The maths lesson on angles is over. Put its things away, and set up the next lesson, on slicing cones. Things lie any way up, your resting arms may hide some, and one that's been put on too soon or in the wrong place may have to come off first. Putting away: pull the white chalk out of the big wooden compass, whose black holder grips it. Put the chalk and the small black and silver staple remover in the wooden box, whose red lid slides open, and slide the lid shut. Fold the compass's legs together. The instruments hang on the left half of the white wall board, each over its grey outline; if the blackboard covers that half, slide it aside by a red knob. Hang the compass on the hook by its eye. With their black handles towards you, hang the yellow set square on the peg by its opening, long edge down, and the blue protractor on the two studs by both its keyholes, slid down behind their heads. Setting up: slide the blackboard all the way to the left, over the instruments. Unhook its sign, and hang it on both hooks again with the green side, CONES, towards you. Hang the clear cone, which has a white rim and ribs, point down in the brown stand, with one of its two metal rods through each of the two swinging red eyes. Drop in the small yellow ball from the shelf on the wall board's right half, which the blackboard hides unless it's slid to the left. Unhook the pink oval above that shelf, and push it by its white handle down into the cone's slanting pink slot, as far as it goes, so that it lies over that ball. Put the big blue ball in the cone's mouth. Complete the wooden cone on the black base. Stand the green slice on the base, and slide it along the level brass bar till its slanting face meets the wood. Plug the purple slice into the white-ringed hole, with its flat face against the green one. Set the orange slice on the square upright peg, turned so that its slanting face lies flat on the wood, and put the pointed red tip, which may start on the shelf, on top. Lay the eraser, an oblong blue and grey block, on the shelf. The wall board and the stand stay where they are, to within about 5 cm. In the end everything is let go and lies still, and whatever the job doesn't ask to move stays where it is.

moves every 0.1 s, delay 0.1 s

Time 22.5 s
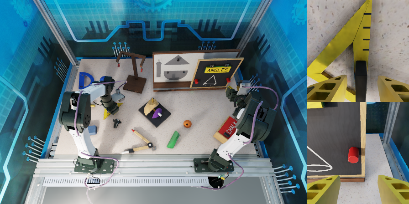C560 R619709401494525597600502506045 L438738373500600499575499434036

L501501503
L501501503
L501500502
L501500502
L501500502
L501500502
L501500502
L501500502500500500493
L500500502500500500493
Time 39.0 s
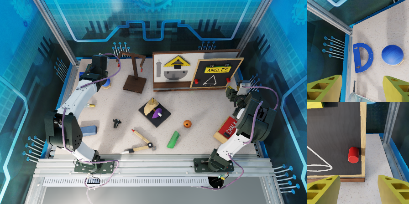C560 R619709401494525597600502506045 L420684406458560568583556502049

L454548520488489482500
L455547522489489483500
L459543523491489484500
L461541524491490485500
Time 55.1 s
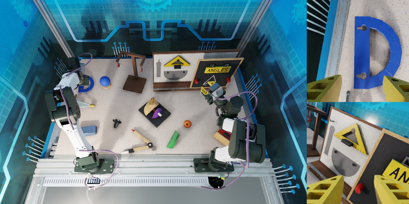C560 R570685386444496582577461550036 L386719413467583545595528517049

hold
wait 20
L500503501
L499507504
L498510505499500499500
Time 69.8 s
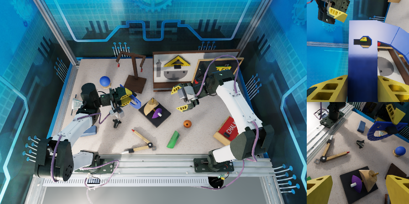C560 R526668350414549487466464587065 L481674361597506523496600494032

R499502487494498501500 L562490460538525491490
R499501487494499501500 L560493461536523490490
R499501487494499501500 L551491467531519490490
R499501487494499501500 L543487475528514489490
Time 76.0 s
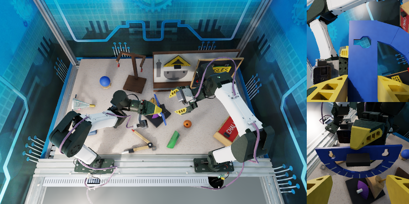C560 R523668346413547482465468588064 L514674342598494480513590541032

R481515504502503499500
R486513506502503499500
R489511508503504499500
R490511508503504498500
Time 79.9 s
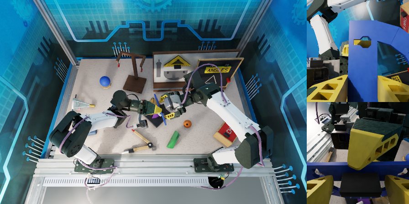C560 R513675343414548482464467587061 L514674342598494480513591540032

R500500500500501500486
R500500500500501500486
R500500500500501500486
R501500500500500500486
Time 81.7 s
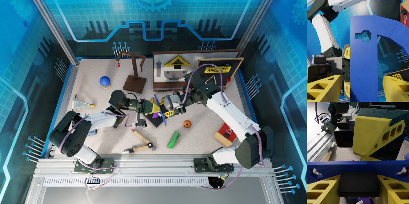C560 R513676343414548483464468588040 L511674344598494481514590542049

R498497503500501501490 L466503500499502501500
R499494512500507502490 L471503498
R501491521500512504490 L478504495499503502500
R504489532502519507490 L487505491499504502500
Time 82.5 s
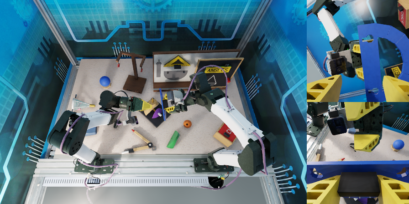C560 R516676351410543502489472595040 L501673346598493482515589543049

R516487560505540513490 L494507493497503503500
R518487562506541514490 L494508493496503503500
R520485563507542515490 L494508494496502503500
R522490564507543515490 L495507494496502503500
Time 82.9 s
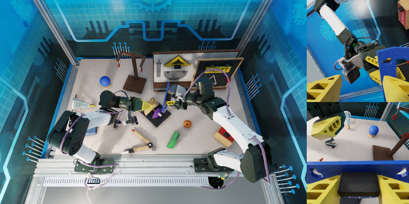C560 R520680362412539528520476595040 L501673346598493481515589544049

R524495565507544515490 L495507494497502503500
R525495564508544515490 L495507494497502503500
R525497562508544516490 L495508494496502503500
R525496559509543516490 L495508494496502503500
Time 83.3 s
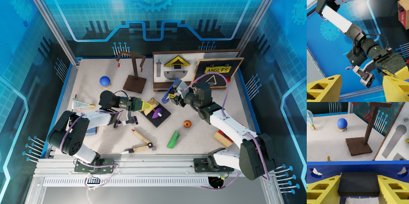C560 R526688377429535561559483579040 L501673346598493481515589544049

R525494555511543517490 L495508494497502503500
R524496556511543517490 L495508494497502503500
R524499556511542517490 L495508494496502503500
R522507552510540516490 L495508494496502503500
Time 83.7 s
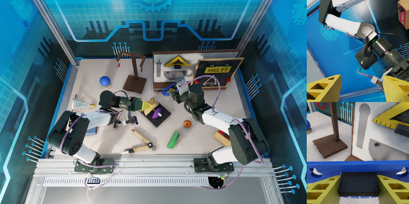C560 R531698391453533582584489552040 L501673346598493481515589544049

R521511548509537514490 L495508494496502503500
R516502542511532513490 L495508494497502503500
R511493539513527512490 L495508494497502503500
R507485533514521510490 L495506495497502503500
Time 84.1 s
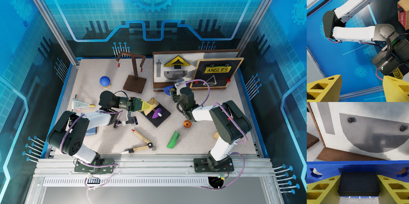C560 R536714400479538590596493526040 L501674346598493481515589543049

R504484528512517508490 L496506496497502502500
R502482532511513507490 L496506496497502502500
R501481538511510506490 L496506496497502502500
R500479537511509506490 L496506496497502502500
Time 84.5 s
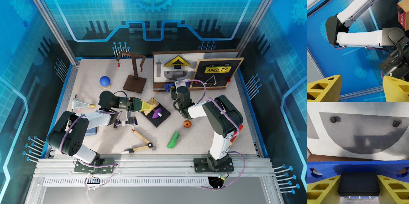C560 R536717407488536592599496515040 L501673345598493481515589543049

R503479532511508505490 L497506496497502502500
R506480524510508504490 L497506496498502502500
R507482518509507504490 L497507496498501502500
R506483515509507503490 L497507496498501502500
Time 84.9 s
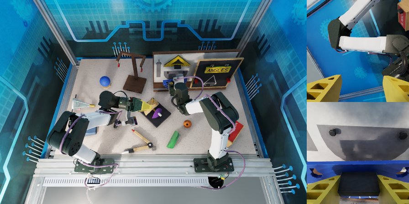C560 R535716412488534593599497513040 L501673345598493481515589542049

R505484514509506503490 L497507496498501502500
R505484514509506503490 L497506496498501502500
R505483514509506503490 L497506497498501502500
R505483514509506503490 L497505497
R505483514509506503490 L498504498
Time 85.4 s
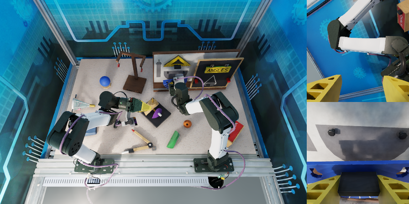C560 R535716412489534593599497513040 L501674345598493481514590541049

R505483514509506503490 L498504497
R505483514509506503490 L498504498
R505483513509506503490 L498504497
R504483509508505503490 L498503497
R502486506506503503490 L497503497
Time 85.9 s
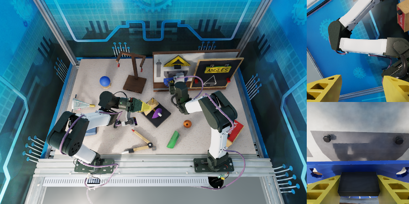C560 R536715415492531595600497510040 L501674345598493481514590541049

R501490504504502502490 L497503497
R500491503504501502490 L498504498
R500491503504501502490 L498504498
R500492503504501502490 L498504498
R500492503503501502490 L498504498
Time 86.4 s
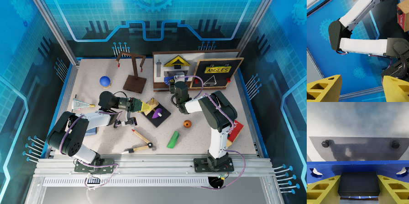C560 R536714415493529595600498508040 L500674345598493481514590541049

R500492503503501502490 L498504498
R500493503503501502490 L498504498
R500493503503501502490 L498504498
R500493503503501502490 L498502498
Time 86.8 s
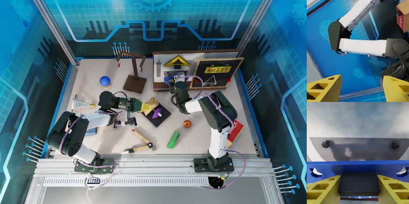C560 R536714415493529595600498508040 L500675345598494480514590541049

R500493503503501502490 L499501498
R500493503503501502490
R500493502503501502490
R500495502
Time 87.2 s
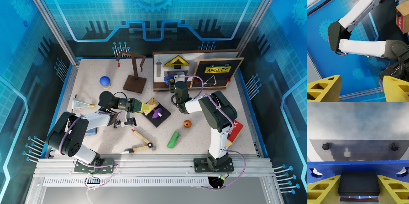C560 R536713416493528596600499508040 L500675345598494480513591540049

R500498501
hold
hold
hold
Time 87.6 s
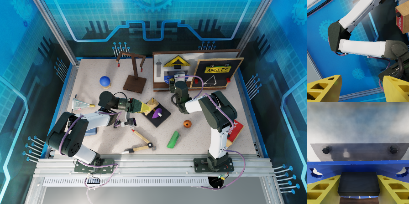C560 R536712416493527596600500507040 L500675344598494480513591540049

hold
R500500504498499500490
R500501508497499500490
R499502507496499500490
R498507505495499500490
R497511502494498499490
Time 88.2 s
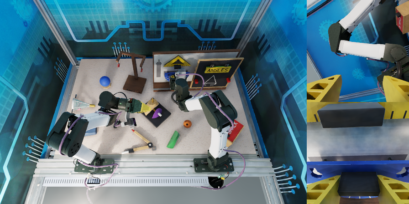C560 R537709419494524597600502505040 L500675344598494480513591540049

R497511504494498499490
R498510503494498499490
R498509504495498499490
R497510504495497499490
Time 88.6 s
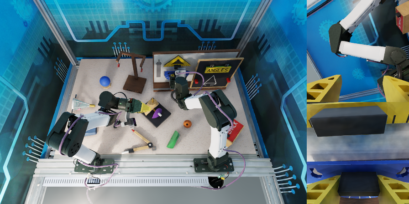C560 R537708421495525597600502504040 L500675344598494480513591540049

R497512502495497498490
R496512499495497498490
R496512497495496498490
R495511497495496498490
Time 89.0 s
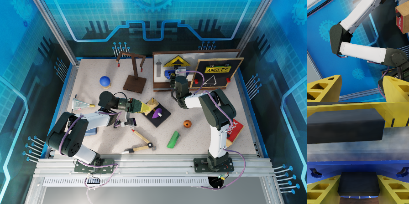C560 R537708423496525597600502503040 L500675344598494480513591540049

R495511497495496498490
R495510497495496498490
R495511497495496498490
R495511497495497498490
R495510497495497498490
R496510497495496498490
R495510497495496498490
R495510497495496498490
R495510497495496498490
R495510497495496498490
R495510497495496498490
R496510497495497498490
R496510497495497498490
R496508497496497499490
R496506498497497499490
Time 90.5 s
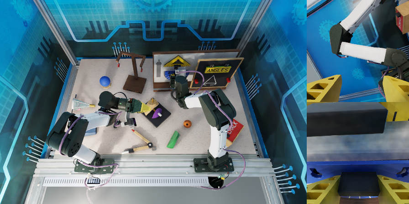C560 R537710422496526596600502503040 L500675344598494480513591540049

R495506498497497499490
R496506498497497499490
R496505498497497499490
R496505498497497499490
R496505498497497499490
R496505498497497499490
R496505498498497499490
R496504498498497500490
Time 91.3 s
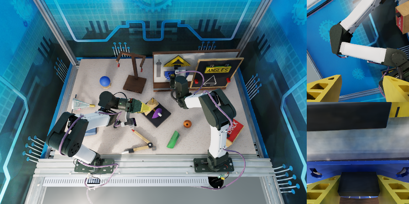C560 R537710422496527596600501504040 L500675344598494480513591540049

R497503499
R497503498
R497503498
R498503498
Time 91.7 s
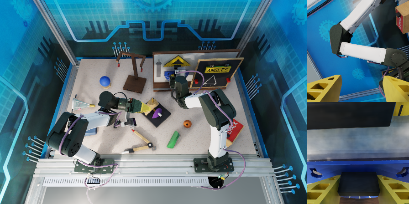C560 R537710422495528596600502505040 L500675344598494480513591540049

R498503499
R498502498
R498503498
R498503499
R498503499
R498502498
R498503498
R498503499
R498502499
R498503498
R498502498
R498503499
R498502498
R498502499
R498502498
R498503498
R498503498
R498502499
R498502499
R498503498
R497503500
R495503501
R495503501
R496504500
R497506498498498499490
R497506498498498499490
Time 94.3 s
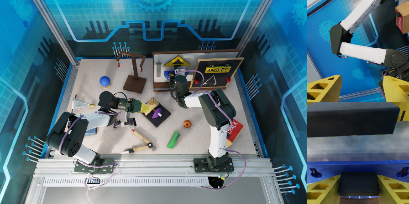C560 R536710423494527596600502505040 L500675344598494480513591540049

R497506498498498499490
R497506498498498499490
R497506498498498499490
R497506498498498499490
R497506498
R498505498
R499503498
R499502499
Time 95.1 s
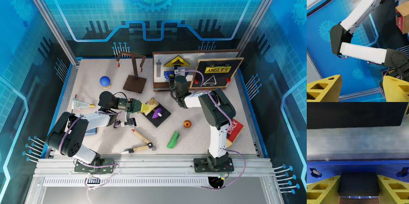C560 R536711423493528596600502506040 L500675344598494480513591540049

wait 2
R500501500
R500500502
R500500503
R499499504
R499498505
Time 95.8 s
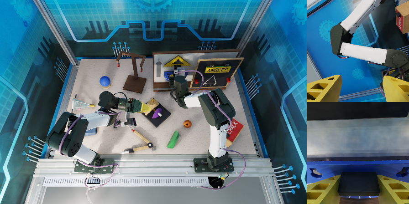C560 R536712423493529595600502507040 L500675344598494480513591540049

R500497506
R500496508
R500500500
hold
R500500499
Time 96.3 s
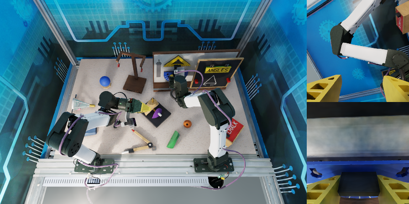C560 R536712423493530595600501507040 L500675344598494480513591540049

hold
R500499495
R501496488
R502495484
R503495486
R501487490503500501490
R499481494505500502490
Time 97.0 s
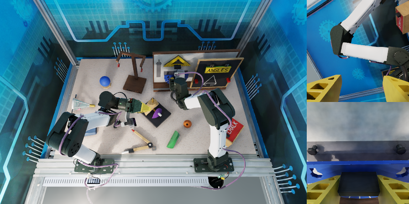C560 R537716421494533594600500507040 L500675344598494480513591540049

R499480494505500502490
R499480494505500502490
R499480494505500502490
R499481494505500502490
R499480494505500502490
R498481496505500502490
R498484497505500502490
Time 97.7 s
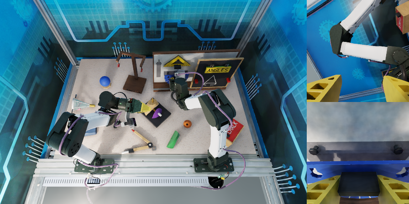C560 R537715420494533594600500507040 L500675344598494480513591540049

R498485497504500502490
R498485497504500502490
R498485497504500502490
R498486497504500502490
R498485497504500502490
R499487497504500501490
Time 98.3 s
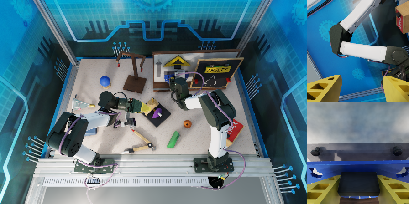C560 R537714420493532594600500507040 L500675344598494480513591540049

R499489498504500501490
R499491498503500501490
R499490498503500501490
R499490498503500501490
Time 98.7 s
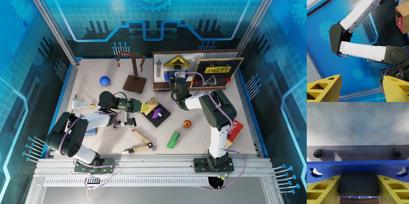C560 R537714420493532595600500507040 L500675344598494480513591540049

R499490498503500501490
R499491498503500501490
R499491498503500501490
R499491499503500501490
R500492499
R500493499
R500494499
